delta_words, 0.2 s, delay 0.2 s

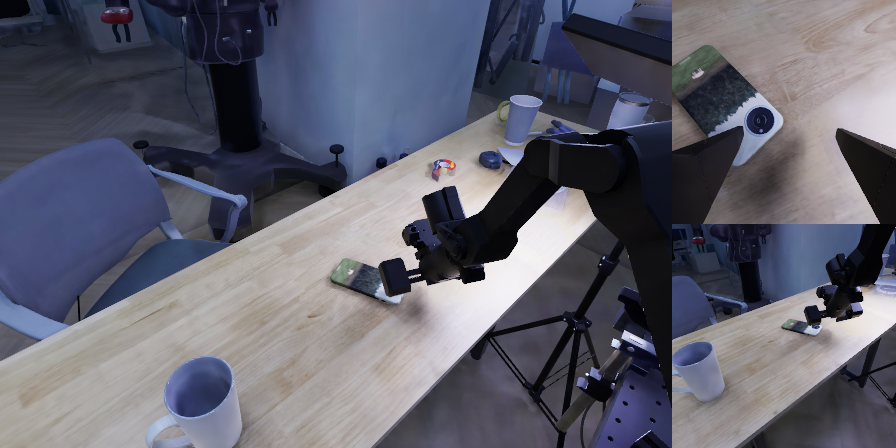R 159 557 537, -17 83 54, 95 0 30, 86. Camera 595, 0 62 78, 100 0 0

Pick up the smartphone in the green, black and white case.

R left 39 down 1 away 10 tipnear 2 ccw 22 tipright 2 open 1
